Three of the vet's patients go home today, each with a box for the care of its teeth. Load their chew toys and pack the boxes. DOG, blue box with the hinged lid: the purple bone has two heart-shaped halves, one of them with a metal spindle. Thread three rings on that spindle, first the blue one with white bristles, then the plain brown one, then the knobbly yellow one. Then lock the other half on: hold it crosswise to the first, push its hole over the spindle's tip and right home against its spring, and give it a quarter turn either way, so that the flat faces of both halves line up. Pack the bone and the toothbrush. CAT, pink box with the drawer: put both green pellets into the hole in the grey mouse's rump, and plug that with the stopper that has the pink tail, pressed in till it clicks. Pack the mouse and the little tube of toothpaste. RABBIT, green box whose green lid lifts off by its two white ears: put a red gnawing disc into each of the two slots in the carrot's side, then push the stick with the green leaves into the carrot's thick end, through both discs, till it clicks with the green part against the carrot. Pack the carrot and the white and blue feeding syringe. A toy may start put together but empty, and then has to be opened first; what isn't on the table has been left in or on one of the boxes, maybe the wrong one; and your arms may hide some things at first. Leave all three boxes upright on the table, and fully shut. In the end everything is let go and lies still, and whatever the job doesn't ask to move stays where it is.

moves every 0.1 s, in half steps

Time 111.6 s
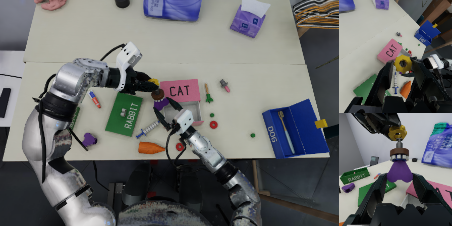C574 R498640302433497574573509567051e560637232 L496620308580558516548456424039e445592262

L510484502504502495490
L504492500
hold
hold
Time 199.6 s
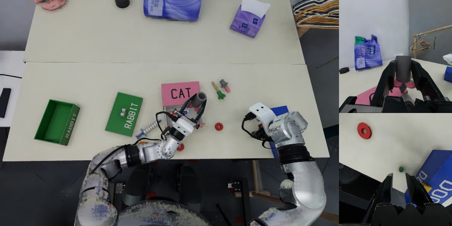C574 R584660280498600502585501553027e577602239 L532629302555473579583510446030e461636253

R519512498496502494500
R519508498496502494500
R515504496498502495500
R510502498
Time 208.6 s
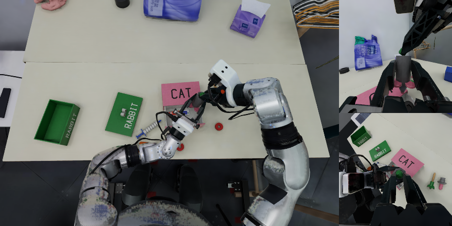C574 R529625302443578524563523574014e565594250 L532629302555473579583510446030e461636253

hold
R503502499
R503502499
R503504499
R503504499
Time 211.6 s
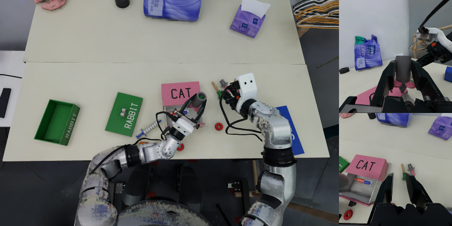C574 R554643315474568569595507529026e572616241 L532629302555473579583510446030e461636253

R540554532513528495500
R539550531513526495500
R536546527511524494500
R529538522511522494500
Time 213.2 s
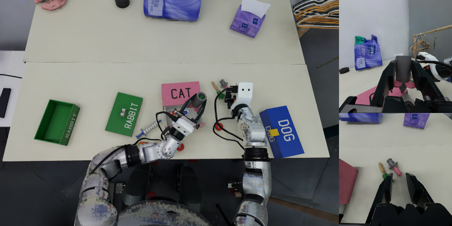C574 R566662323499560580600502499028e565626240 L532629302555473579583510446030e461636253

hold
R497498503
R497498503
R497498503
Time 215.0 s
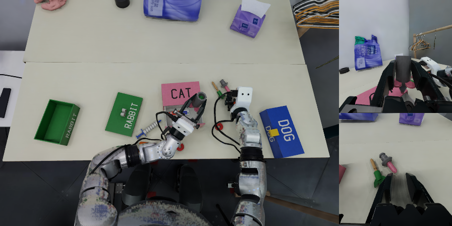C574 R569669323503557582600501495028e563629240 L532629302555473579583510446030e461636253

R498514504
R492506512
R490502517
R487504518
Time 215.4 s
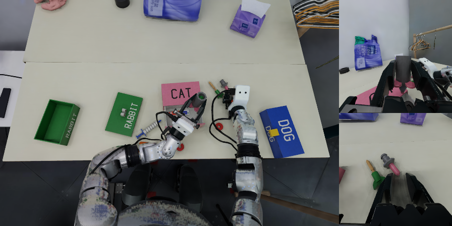C574 R567669325503557582600501495028e560628243 L532629302555473579583510446030e461636253

R491506516
R496506509
R497504507
R494504508
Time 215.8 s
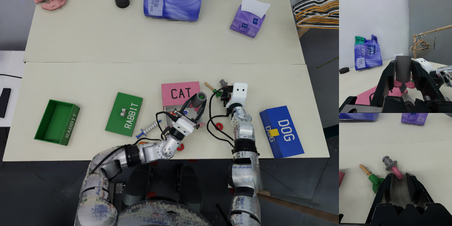C574 R566670328504557582600501495028e557626246 L532629302555473579583510446030e461636253

R492502507
R497504501
R496502498
R491502500
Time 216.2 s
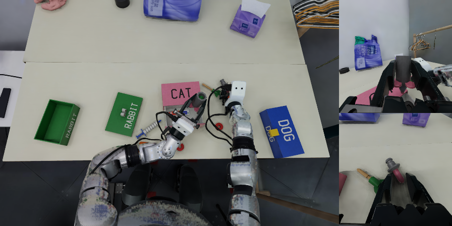C574 R565669329503556583600501495028e556625248 L532629302555473579583510446030e461636253

R491506496498498499491
R494508495498500499491
R495506496498500499490
R499504497498500499494
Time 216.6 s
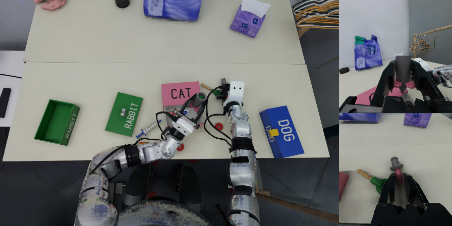C574 R564669329503556583600500496016e556625247 L532629302555473579583510446030e461636253

R500506496497500501483
R500508496497500501485
R500506496497500501489
R500508496497500501489
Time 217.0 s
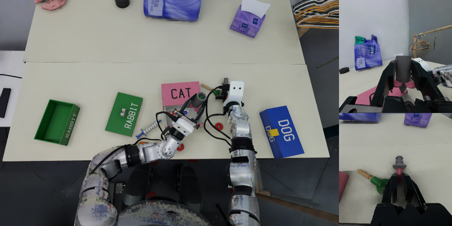C574 R563669329503556583600500496011e556625247 L532629302555473579583510446030e461636253

R500506496497500501489
R502506496
R502506496
R502506496
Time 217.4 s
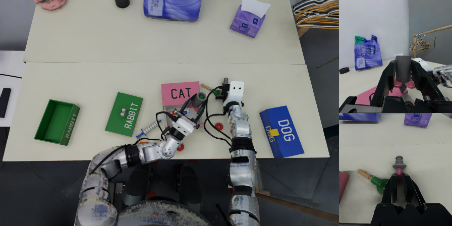C574 R563669329503556583600501496011e556625247 L532629302555473579583510446030e461636253

R502506496
R502506496
R502506496
R502504496
R502504496
R501504498
R501504498
R501504498
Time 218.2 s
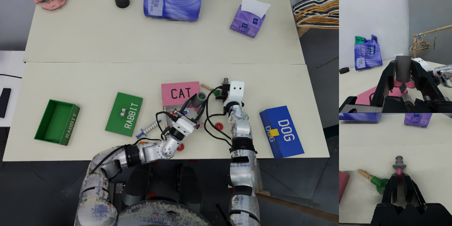C574 R563669329503556583600501496011e556626247 L532629302555473579583510446030e461636253

hold
hold
R495502491 L499504497497504505490
R492500483 L497506497494510508490
R486498478 L494512493488520516490
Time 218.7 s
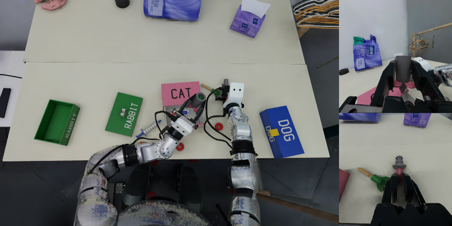C574 R563669327504556583600500495011e558628244 L531629302559475577581513443030e459634253

R482498476 L493516490483526523490
R480498477 L492516490481530527490
R480498477 L495516487479532526490
R483498479 L494516489478532525490
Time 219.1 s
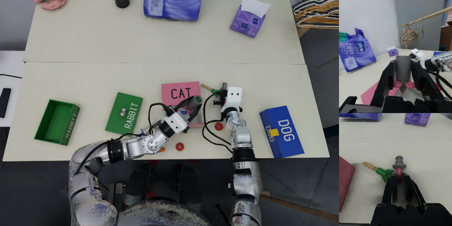C574 R561669323505556582600499495011e560631239 L529633300574494567567519428030e450628255

R486498478 L494516489478532525490
R489498477 L492516490478530525490
R490498478 L490516489479530526490
R491500481 L489516491479530528490
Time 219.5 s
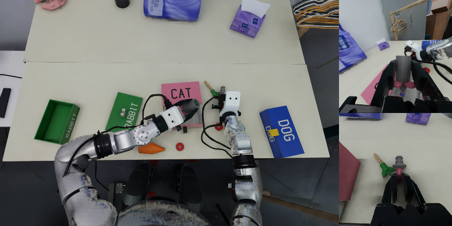C574 R560669319504557582600499496011e562634236 L527636298585515550548519414030e445620257

R493500481 L488516492479528528490
R494490489 L486518491477528527490
R498480495 L483520494477526527490
R501464498 L481518498479526528490
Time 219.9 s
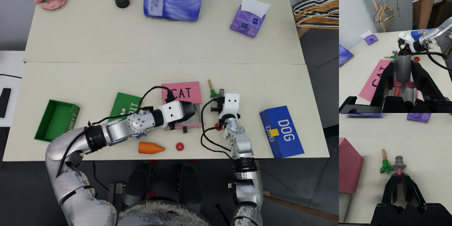C574 R558669316503559581600499496011e563634234 L526638295589534530527515405030e443613260

R504448502 L481520498479526528490
R498438504509494495490 L478522499479526528490
R496432505513486491490 L478520501479524528490
R488432501515476483490 L478518499479524528490
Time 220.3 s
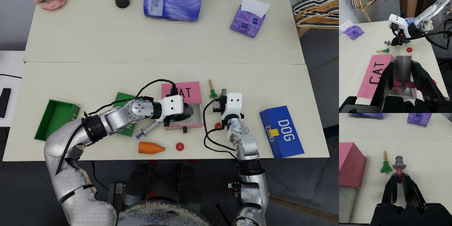C574 R559663314503560580600494501011e566632232 L523642293585551509507506400030e446607263

R481442493513470477490 L479518497478526529490
R476448489514466475490 L478520499479526530490
R476450489514464474490 L475520502480524528490
R478448490514464474490 L474518504482524529490
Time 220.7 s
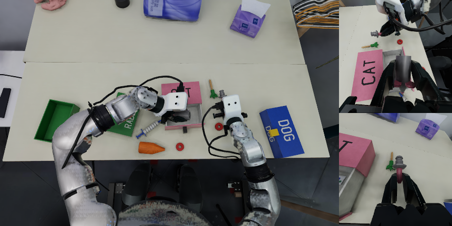C574 R557658311496558581596479520011e571629230 L521645290575564485487493401030e452604266

R476448489513464473490 L474516504482524529490
R475450488513464473490 L477512507485518524490
R473452487515464472490 L478508510489512519490
R468452488515462472490 L486502511496504509490
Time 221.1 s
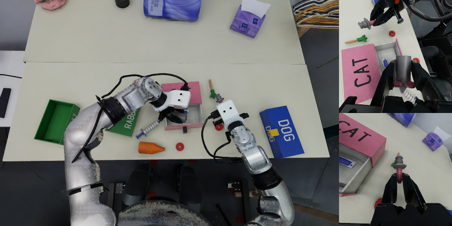C574 R554655306489559580585463539011e576624227 L518647289563572470475481405030e458602269

R466452489517462473490 L492496512
R466456487515462472490 L495494511
R465456486517462473490 L498494510
R465456486515462472490 L498494510
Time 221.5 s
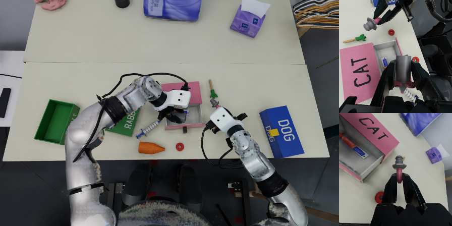C574 R549652301482559579567449554011e579619225 L517647289562572469474481405030e459602269

R465456486515462472490 L498494510
R465456486515462472490 L498494510
R465460484514462474490 L499494506
R464460483513462473490 L500496504
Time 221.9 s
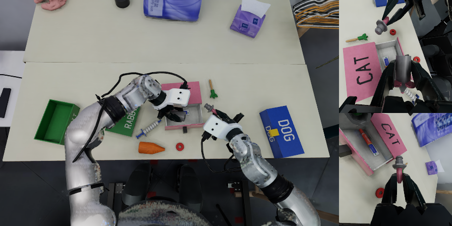C574 R545649297476560576545437564011e582614225 L517647290562572470476481405030e459602269

R464462483513462471490
R465462481513462471490
R467464480513462471490
R467464480513460473490
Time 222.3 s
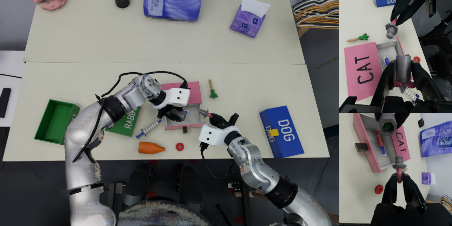C574 R541646293471563572519430569011e583609225 L517647290562572471476482405030e459602269

R466466482513462473490
R475472488511472481490
R474478495509480486490
R477480498507484490490
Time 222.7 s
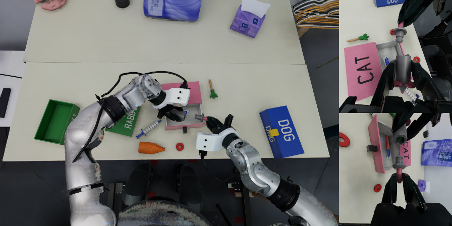C574 R537644290468565569502428569011e583606225 L517647290562572470476482405030e459602269

R476478500509484491490
R478480499509486491490
R478482505509490495490
R477484507508492497490
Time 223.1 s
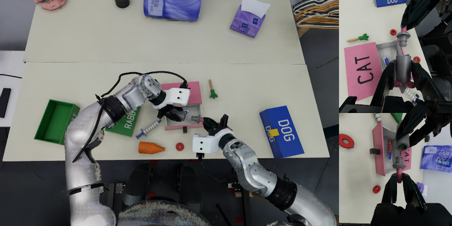C574 R534644289467566568495427568011e583606227 L517647290562572470476482405030e459602269

R478486510507494499490
R485482509507496499490
R490482508507496499490
R494480508509496500490
